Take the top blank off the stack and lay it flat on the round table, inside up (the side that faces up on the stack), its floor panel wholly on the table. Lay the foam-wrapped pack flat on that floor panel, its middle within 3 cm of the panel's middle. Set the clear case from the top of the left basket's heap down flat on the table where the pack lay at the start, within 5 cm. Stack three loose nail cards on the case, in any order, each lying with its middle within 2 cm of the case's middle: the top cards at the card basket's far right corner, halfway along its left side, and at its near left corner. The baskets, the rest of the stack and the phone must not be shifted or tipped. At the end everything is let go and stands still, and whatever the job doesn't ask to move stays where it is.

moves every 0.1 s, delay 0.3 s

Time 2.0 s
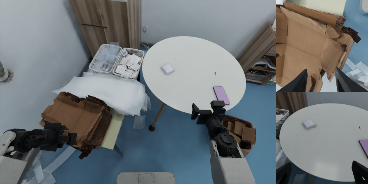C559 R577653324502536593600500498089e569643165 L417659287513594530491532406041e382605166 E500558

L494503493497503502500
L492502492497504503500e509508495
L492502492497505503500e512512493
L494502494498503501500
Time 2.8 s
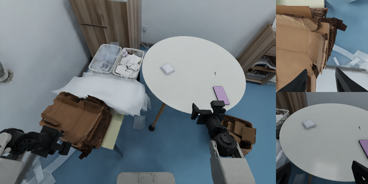C559 R577653324502536593600500498089e569643165 L411660281508598521472522407041e385607164 E500558

hold
L497500499
L497500500
hold
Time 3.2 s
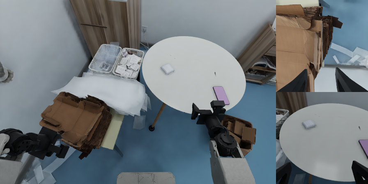C559 R577653324502536593600500498089e569643165 L410661279507598518468520407041e387608163 E500558

hold
hold
hold
L500508501
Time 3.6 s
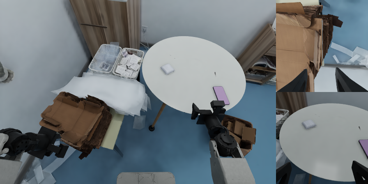C559 R577653324502536593600500498089e569643165 L409660280507598518468520407041e387609163 E500558

L500515503
L500526505499499501500
L499531508e512518507
L499531509e515520506
L501529510
L501517505501500499460
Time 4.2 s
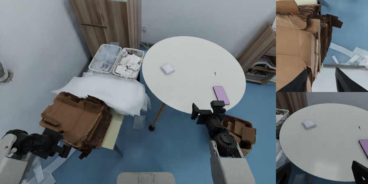C559 R577653324502536593600500498089e569643165 L409670280505599516467517407041e388611164 E500558

L500505502500500500460
L498498503501499500474
L500499501500500500494
hold
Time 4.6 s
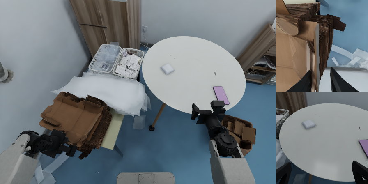C559 R577653324502536593600500498089e569643165 L409678282506598517469518407006e391615166 E500558

hold
hold
L501497502504500499498
L501494502508500497498
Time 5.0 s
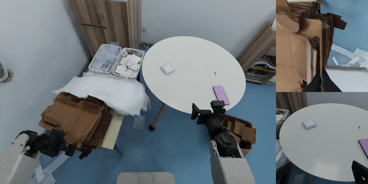C559 R577653324502536593600500498089e569643165 L409678282506598517469518407002e391615165 E500558

L501491500513500495498
L502494494515500494498e530504464
L504495492515500494498e538508463
L505495494515499493498
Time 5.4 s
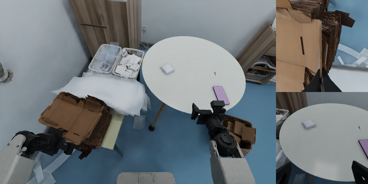C559 R577653324502536593600500498089e569643165 L408674286509595530469531410002e395616161 E500558

L504493495516499492498
L501492495516500493498e542509474
L500492495515499494498e548514478
L503491498517498493498e552516481
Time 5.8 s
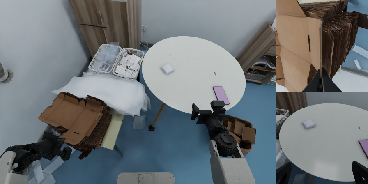C559 R577653324502536593600500498089e569643165 L410670286518584552473555421002e408618150 E500558

L504490499518499492498
L502492498517499492498
L499493497516499494498e538511493
L498494496515499494498e539512495
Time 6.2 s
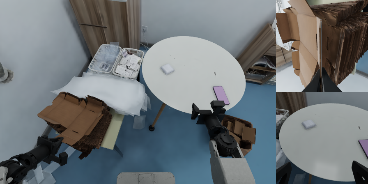C559 R577653324502536593600500498089e569643165 L411665286524566571478575438002e422621143 E500558

L501491498516499493498
L501488500515499493498
L500479500511500495498
L499471500509499497498
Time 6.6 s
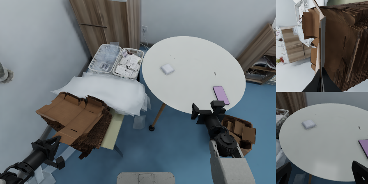C559 R577653324502536593600500498089e569643165 L410660286529545585485589458002e434624140 E500558

L501459500506500498498
L503450500503500498498
L502469498
L501490499
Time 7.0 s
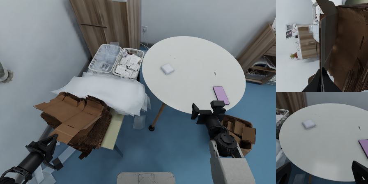C559 R577653324502536593600500498089e569643165 L410649287530532590490595470002e438624139 E500558

L501503499
L500503499
hold
hold
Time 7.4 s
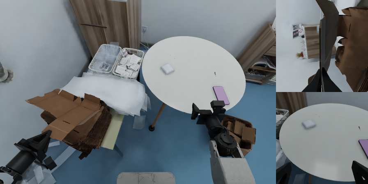C559 R577653324502536593600500498089e569643165 L410640286531531590490595471002e436622137 E500558

hold
B505500495
B510499489
B514498485
B518498483
B519498482
B520498482
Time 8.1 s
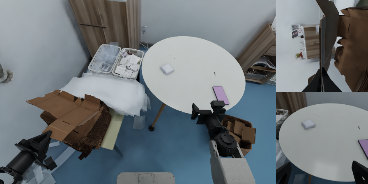C559 R578653325503536593600500497089e569643166 L411641288531532590490595470002e436622139 E500558

B520498482
B520497481
B520497482
B520497482
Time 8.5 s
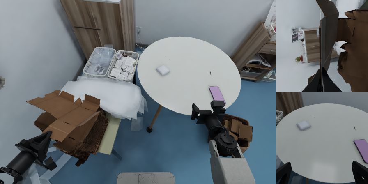C559 R582648322503536593600500497089e572638163 L415635287532531589490595470002e438617137 E500558

B520498482
B520498482
B520498482
B520497482
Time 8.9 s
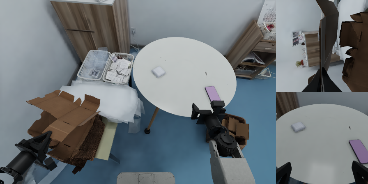C559 R580651326503536593600500497089e570641167 L413638291532531589490595470002e437620141 E500558

B520497481
B520497482
B520498482
B520498482
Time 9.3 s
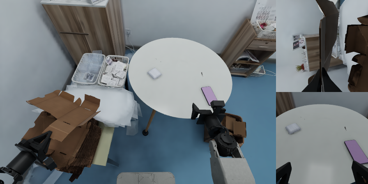C559 R581651328503536593600500497089e572642169 L414639292531531590490595470002e439621142 E500558

B520498482
B520498482
B520498482
B520498482
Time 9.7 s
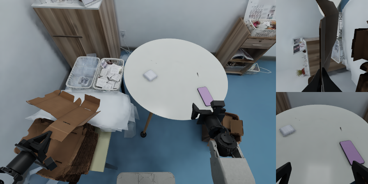C558 R580649327503536593600500497089e571639168 L413636291531531590490595470002e437618141 E500558

B520497482
B520497482
B520497482
B520498482
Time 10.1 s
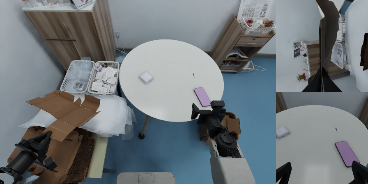C559 R582647325502536593600500498089e574637166 L415634288531531590490595470002e441616138 E500558

B520498482
B520498482
B520498482
B520498481
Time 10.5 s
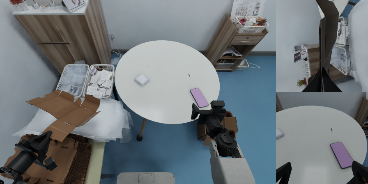C559 R574653326504536593600500496089e562643167 L406640292533531589489595471002e428622143 E500558

B520498482
B520498482
B520498482
B520498482
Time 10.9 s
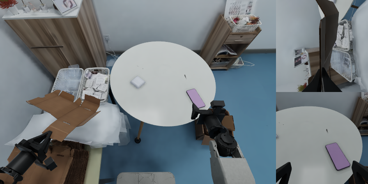C559 R582652328501536593600500499089e576642169 L415640288530531590490595470002e443621139 E500558

B520498482
B520498482
B520498482
B520498482
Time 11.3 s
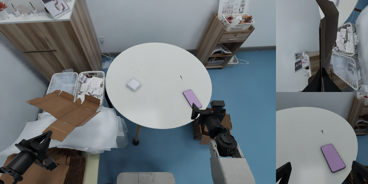C559 R579653325504536593600500496089e568643166 L411640290532531589489595470002e434622140 E500558

B520498482
B520498482
B520498482
B519498482
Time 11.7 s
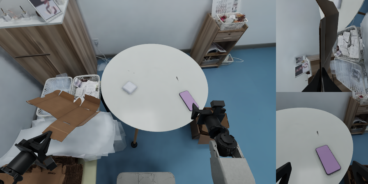C559 R585653326503536593600500497089e575643167 L418641290532531589490595470002e442622141 E500558

B519498482
B520498482
B520498482
B520498482
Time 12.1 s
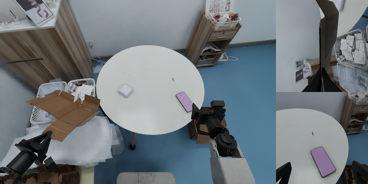C558 R580651328503536593600500497089e570641169 L412639292532531589490595470002e436620143 E500558

B515498487
B510499493
B506499497
hold
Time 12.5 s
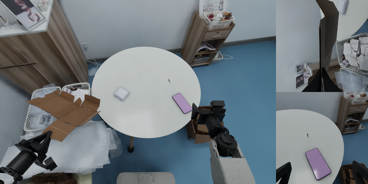C559 R584648327504536593600500496089e574638168 L417636292532531589489595470002e440617141 E500558

hold
hold
hold
L506502504500503500498
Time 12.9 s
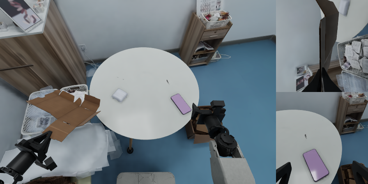C559 R581650328502536593600500498089e573640169 L414637290531531590490595470002e440619141 E500558

L513505509500506500498
L521508515501510501499
L525507519501511501499
L526508521501512500498
L526509521500512500498e463500519
L525509521500512501499e456496520
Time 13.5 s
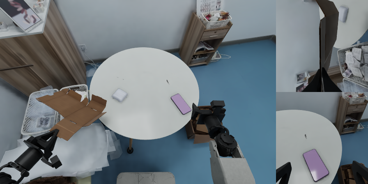C559 R581650328502536593600500498089e573640169 L422641294540532586486595472002e435621145 E500558

L525509521500513502498e454495523
L525510520500513502498
L524508521501512501498
L525507522501512500498e458495533
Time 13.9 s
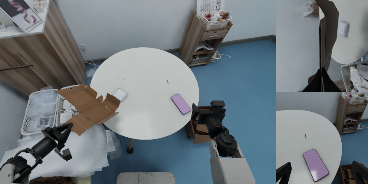C559 R581650328502536593600500498089e573640169 L434645302555531578483595474002e424622153 E500558

L525508522501512500499e450488536
L526511522500514502498e446486542
L527512524500515502498e451489549
L528508527501515501499e459493553
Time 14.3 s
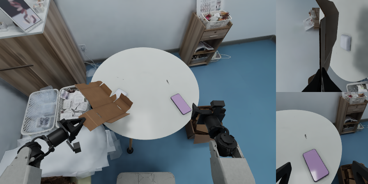C559 R581650328502536593600500498089e573640169 L444649309566530569480595478002e412622164 E500558

L526507526501514501498e467495553
L523505526501512501498
L522505525501512501498
L525506525501512500499e485499551
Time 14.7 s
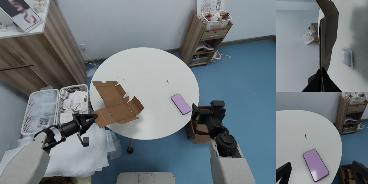C559 R581650328502536593600500498089e573640169 L456655316577531555475595481002e398620180 E500558

L527507525501512500499e483495554
L525509525501513502498e486495556
L523507530502513502498e495501558
L528507531502514501498e503505561
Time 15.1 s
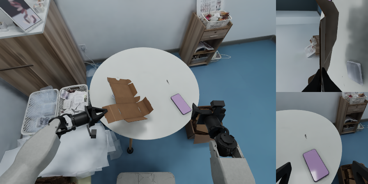C559 R581650328502536593600500498089e573640169 L467660322586531541473595485002e394621196 E500558

L533509531501516500498e508506563
L535511532501517500498e513507566
L538510534501518500498e514503572
L540510536502518500498e513497580
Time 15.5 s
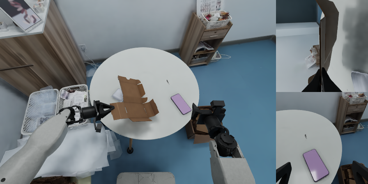C559 R581650328502536593600500498089e573640169 L473663329590532531470595489002e392620211 E500558

L542511537502519500498e512489587
L540516536501519501498e511483590
L539521536501518501499e514481591
L534529533501516503498e517482584
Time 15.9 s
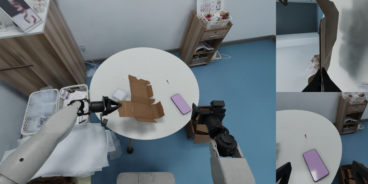C559 R581650328502536593600500498089e573640169 L482666334593531519470595493002e394621226 E500558

L530536530501514504498e519484577
L521541526501511509499e516484566
L514543522501508514498e512483557
L505542519501505520499e506481547
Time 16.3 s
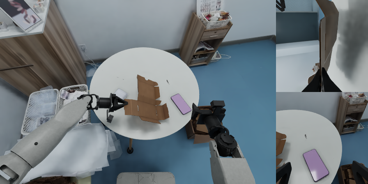C559 R581650328502536593600500498089e573640169 L490672339595531509470595496002e396619240 E500558

L498538516501504524498e502481537
L493531514501502525498e499482528
L493519512502500519498
L495509508502500512498
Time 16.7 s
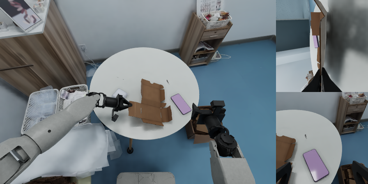C559 R581650328502536593600500498089e573640169 L493687341588548502452588497002e398616252 E500558

L498507503501500508498
L498509499499500507498e497489512
L500509498499500506498e497487513
L497505503501500507498
